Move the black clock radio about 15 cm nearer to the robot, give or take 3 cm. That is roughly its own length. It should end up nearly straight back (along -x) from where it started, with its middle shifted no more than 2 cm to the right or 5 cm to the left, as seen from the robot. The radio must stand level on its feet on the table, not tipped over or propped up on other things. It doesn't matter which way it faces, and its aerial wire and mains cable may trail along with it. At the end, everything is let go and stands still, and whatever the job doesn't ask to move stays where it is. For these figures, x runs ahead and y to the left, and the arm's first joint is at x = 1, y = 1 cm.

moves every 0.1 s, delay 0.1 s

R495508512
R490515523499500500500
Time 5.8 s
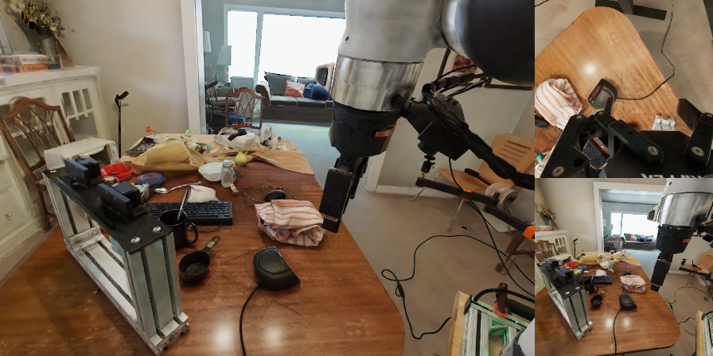C527 R532555336504599511452511413083e643474293

R485522535499500501491
R482526543499500501491
R481528546499500500494
R486520535
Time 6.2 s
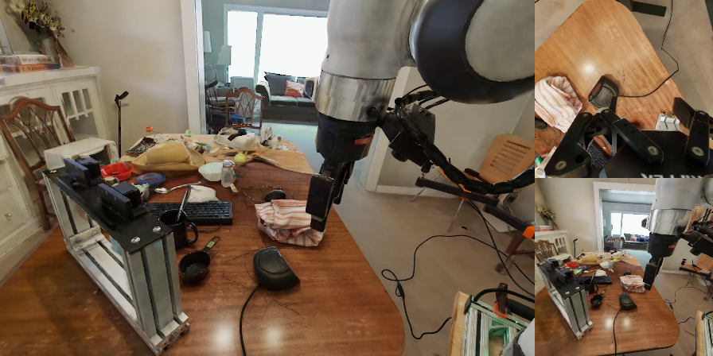C527 R528561343503600509450509414074e638473296

R485519534499499500495
R482517536500498501495
R480518542500498501495
R484513535
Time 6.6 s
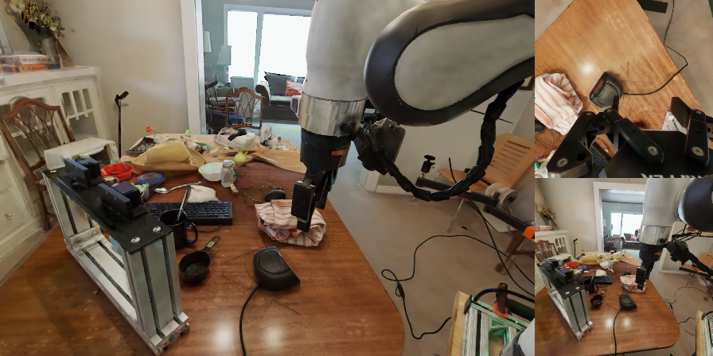C527 R525568351503600507449508414069e630471301

R483516536499498500495
R481518538499498500495
R479522542
R483516535
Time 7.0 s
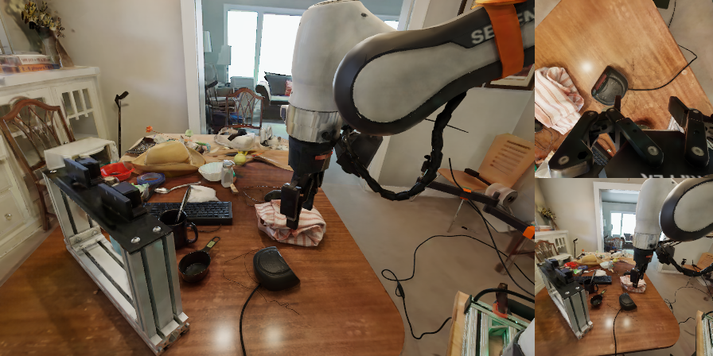C527 R521574360503600506450507414065e623470307

R482519535500499501495
R481520537500499501495
R480523541
R484517534
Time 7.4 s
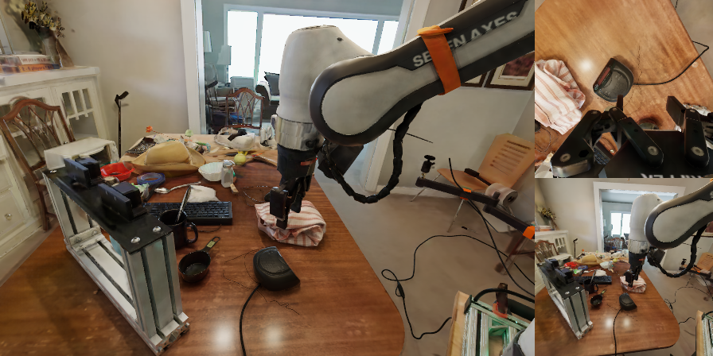C527 R517581368502600505449505414059e615471313

R484520535499498500495
R482522537499498501495
R481526541
R484520534
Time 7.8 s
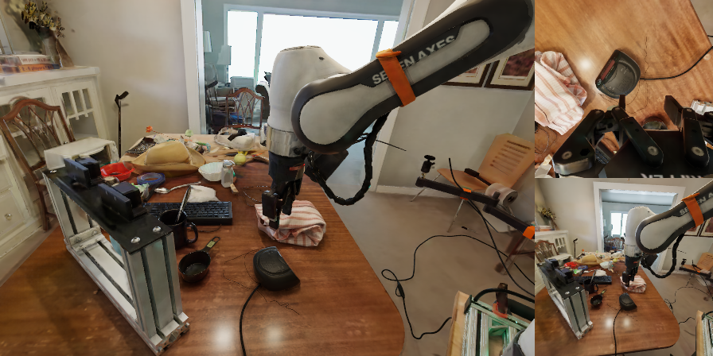C527 R514588376502600504449504414054e608472319

R484523534
R483525535500498501500
R481529539499498501500
R485522532
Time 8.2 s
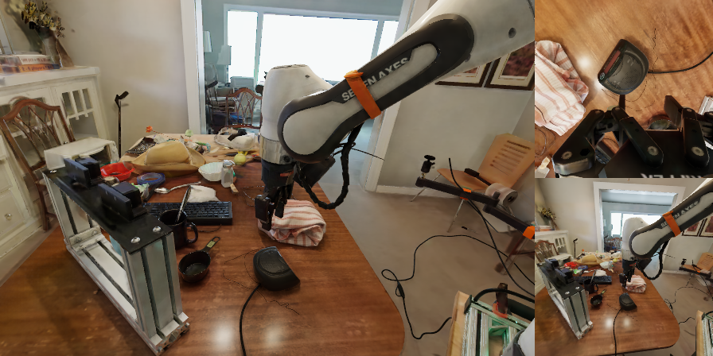C527 R510596384501600502449503414054e600475327

R484526533
R484526531
R484526530500499501500
R486525529
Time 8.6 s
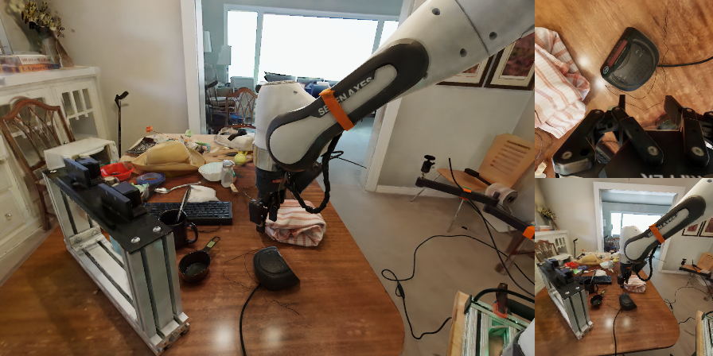C527 R507603390501600501448501414054e594479333

R489517524
R490514521
R491511519
R492510518500498501500
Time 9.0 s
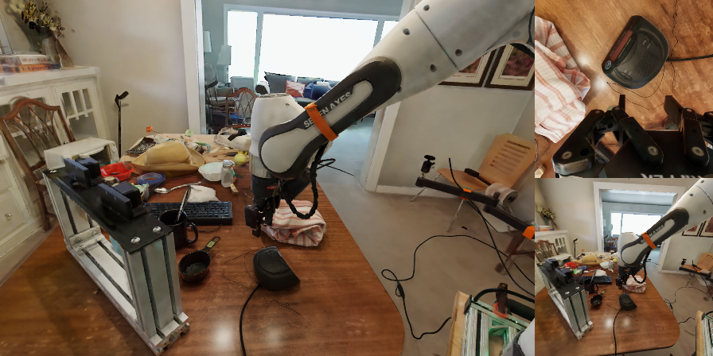C527 R505610394501600500448501415054e589483337

R493509517
R494508517
R494508516
R494508515
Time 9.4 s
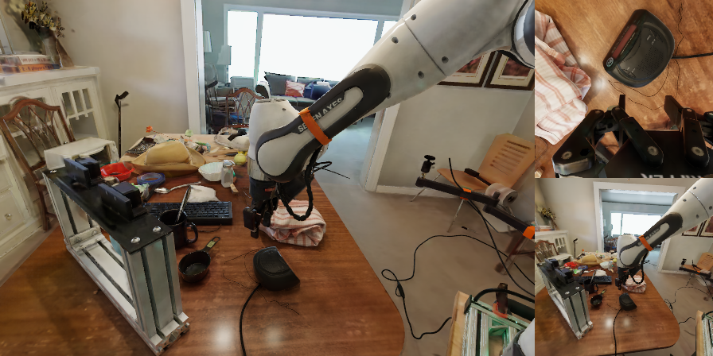C527 R504613396501600499448500415054e587484340

R494508514
R494505513
R495502512
R496500511
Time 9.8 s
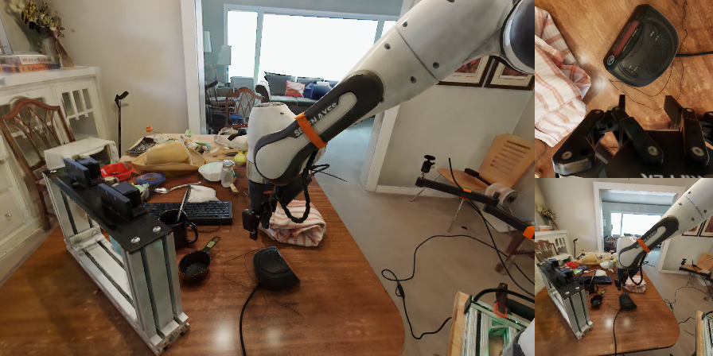C527 R503615397501600499448500415054e586486341

R496499510
R497499510
R498499508
R499500506
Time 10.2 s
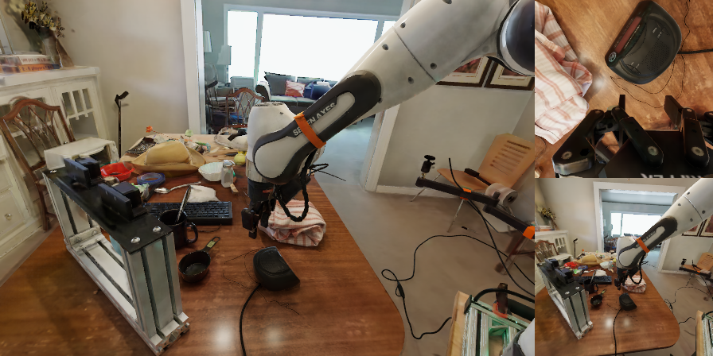C527 R503615399501600500449500414054e586486342

R499501503
hold
hold
hold
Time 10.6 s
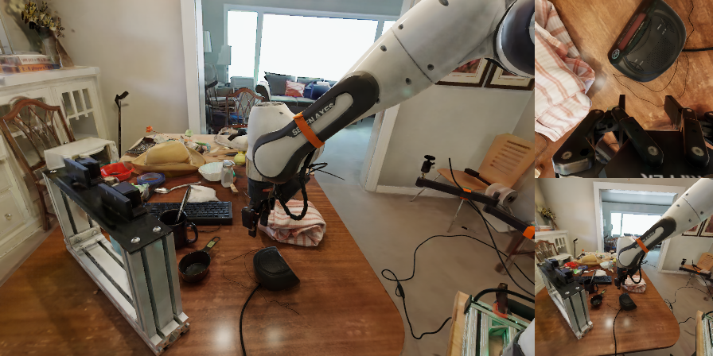C527 R503615400500600500449500414054e585487343

hold
R500499498
R500499498
R500499498
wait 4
R495513500
R490527500
R490529501
R489539501
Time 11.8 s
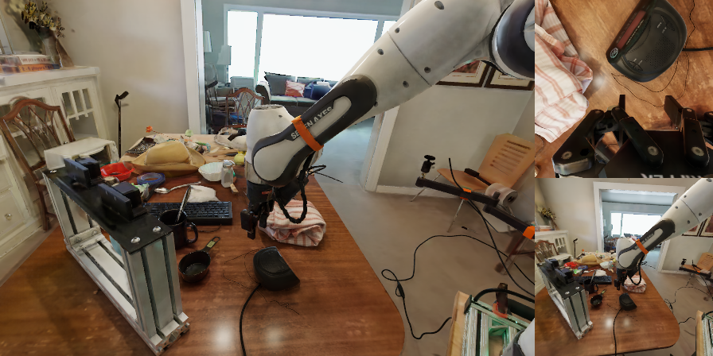C527 R502618400500600500450500413054e584488343

R488544502
R489535502
R491536502
R492536502
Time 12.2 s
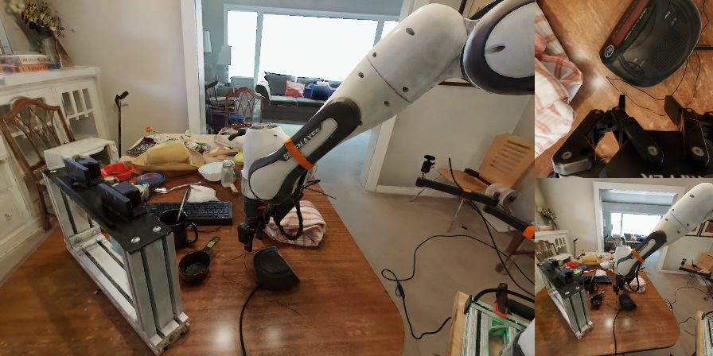C527 R500629400500600499451499413054e579493347

R495534502
R497532501
R501523498
R504515495
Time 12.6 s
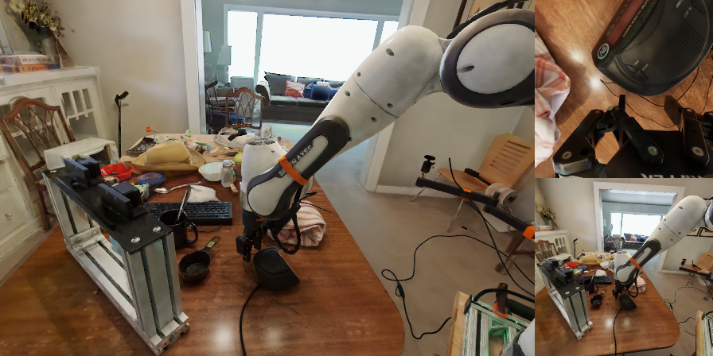C527 R499639399500600499451499413054e576498350

R508508492
R513504489
R520502483
R527500478
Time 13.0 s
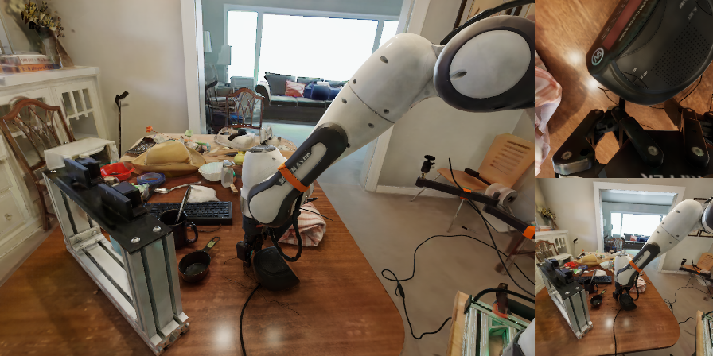C527 R500642398499600499451499413054e575499351

R535497471
R543495463
R538494468
R540493466
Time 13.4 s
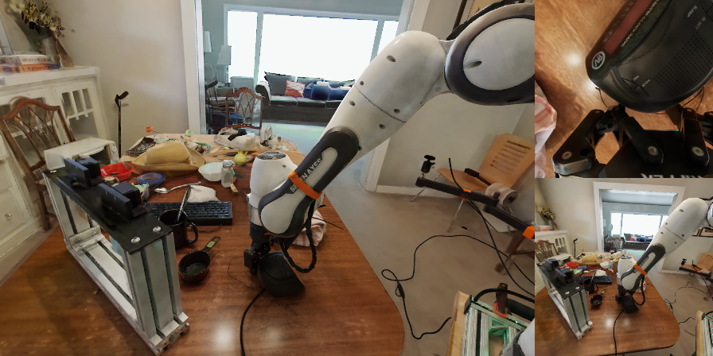C527 R506643392499600499451499413054e577496349

R542493465
R536494472
R537494471
R535494473
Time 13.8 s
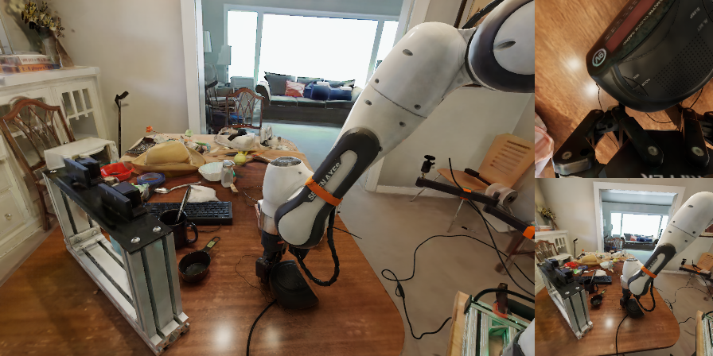C527 R514643385499600499451499413054e580491345

R534495473
R529495478
R526494480
R524494483
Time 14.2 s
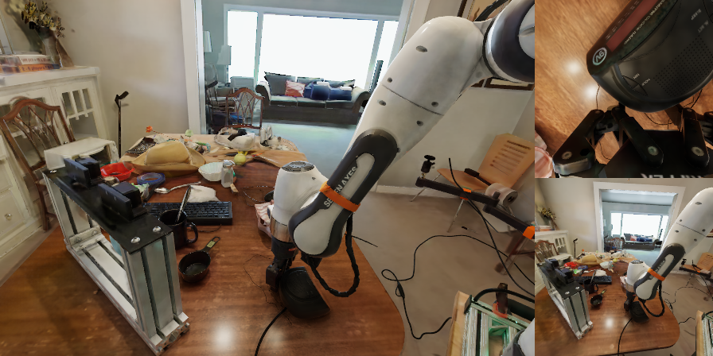C527 R521642379499600499451499413054e583488342

R522495484
R521495485
R519495486
R519495487
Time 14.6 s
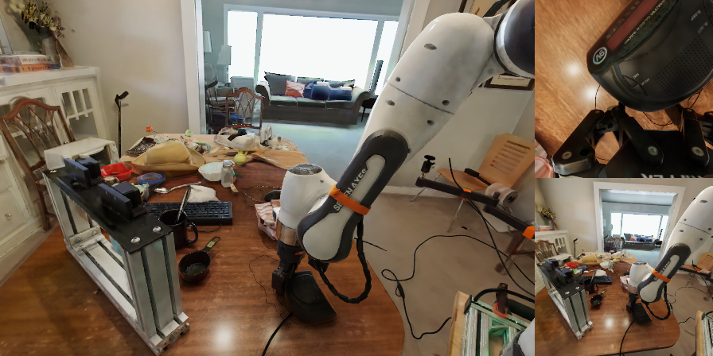C527 R524642376499600499451499413054e585487341

R518495487
R517496488
R516496490
R514496491
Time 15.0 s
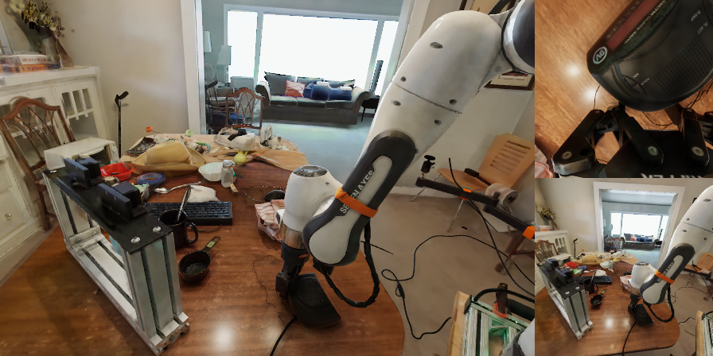C527 R526642374499600499451499413054e585486340

R512496493
R511496493
R511496494
R511496494
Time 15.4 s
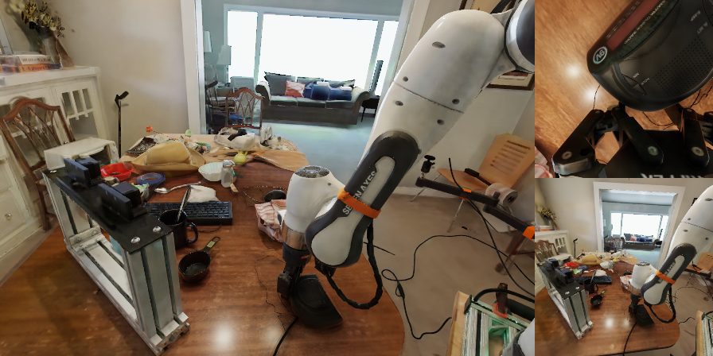C527 R526642374499600499451499413054e586485340

R509496495
R507497497
R503498500
R501499501
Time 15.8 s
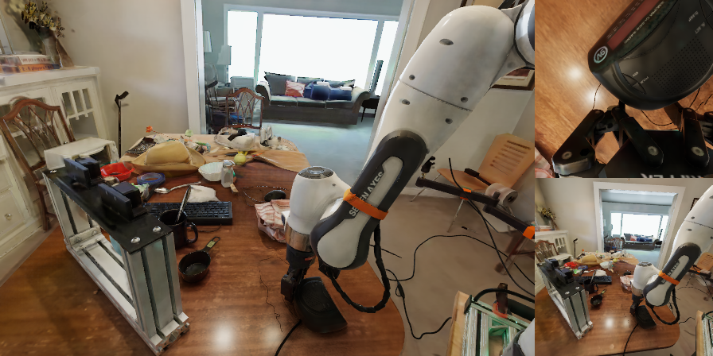C527 R529641372500600500449500414054e587484338

R499500502
R499500502
R499500502
R499500502
R499500502
R499500502
R499501502
R499501502
R498501501
R495499505
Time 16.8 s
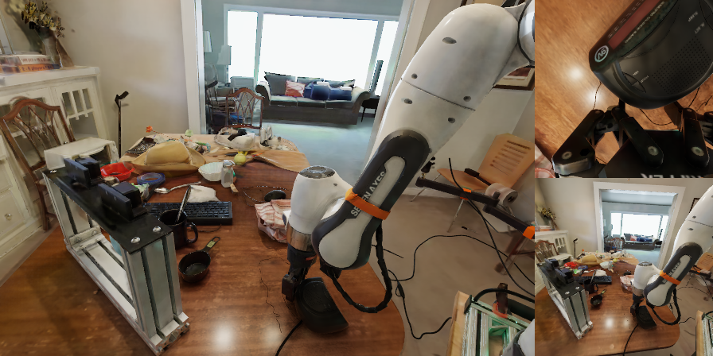C527 R529641372500600500449500414054e587484338

R491497508
R489484510500500501512
R489472509499500500512
R493452506499500500521
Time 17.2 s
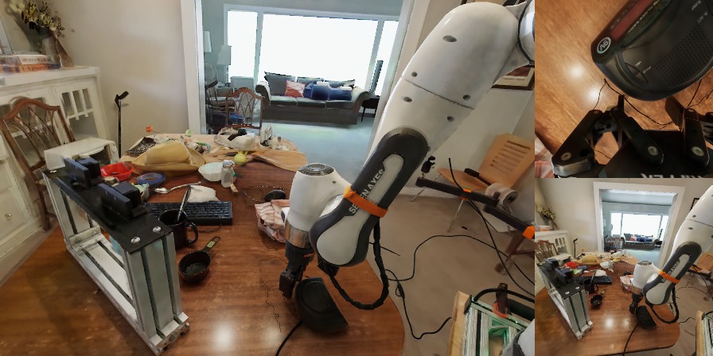C527 R527639374499600501449501414061e588483337

R497436502498500499512
R500425497498499499516
R503420493497499500508
R505426491497499500505
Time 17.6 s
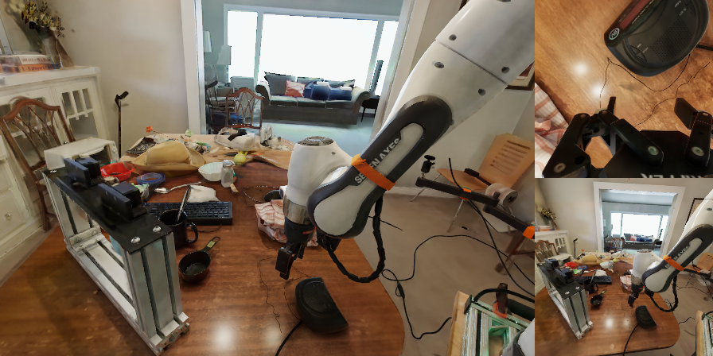C527 R526623377500600503448502415081e597477330

R506435490497498500500
R505459490497498500500
R504479490496498500500
R503495491496498499500
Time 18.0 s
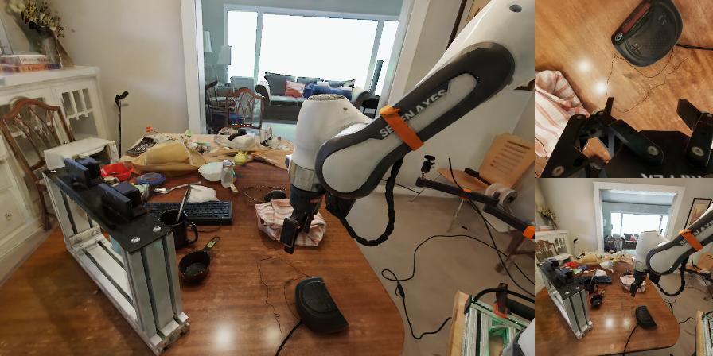C527 R526603377499600504448503415083e608472321

R502502491496499499500
R502504492496499499500
R501503492496499500500
R500502494497499500500
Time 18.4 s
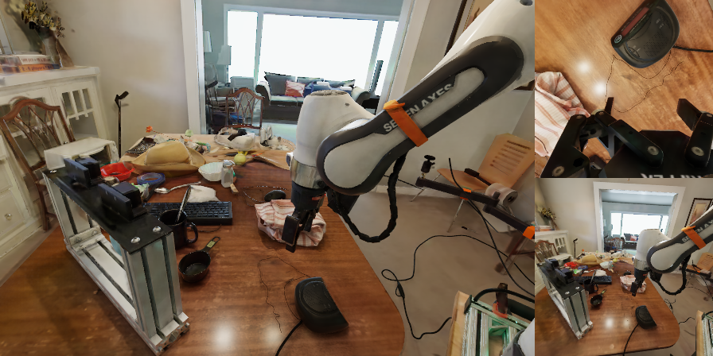C527 R527603375500600502448502415083e609472320

R500501497
hold
hold
hold
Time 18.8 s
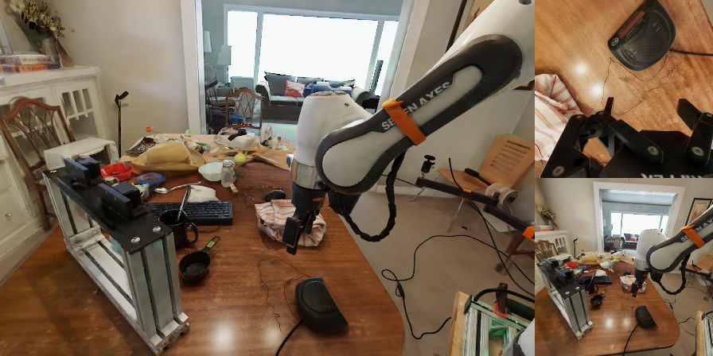C527 R527603374500600500449500414083e609472319

hold
hold
hold
hold
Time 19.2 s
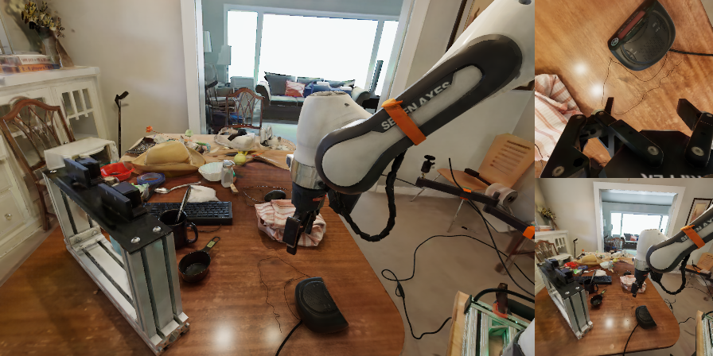C527 R527603374500600500449500414083e609472319

hold
hold
hold
hold
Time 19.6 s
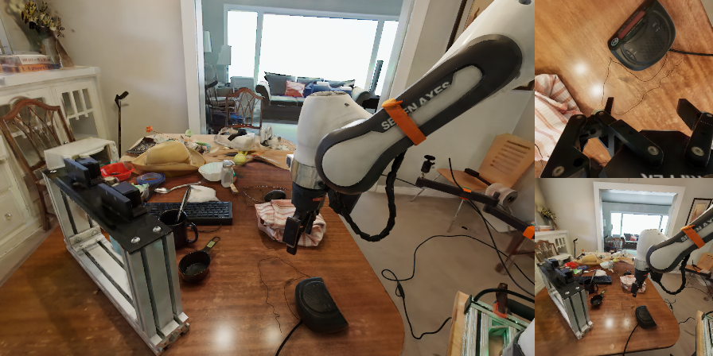C527 R527603374500600500449500414083e609472319

hold
hold
hold
hold
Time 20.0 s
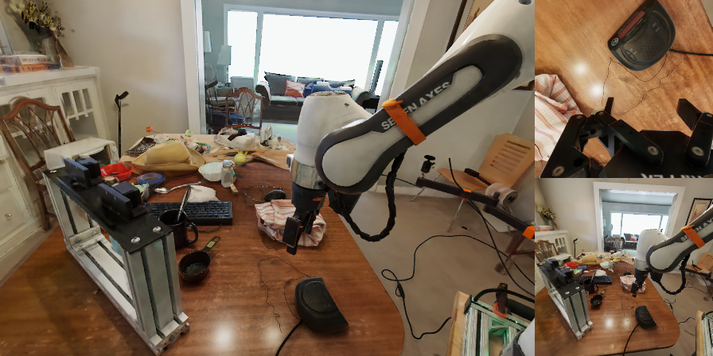C527 R527603374500600500449500414083e609472319

done
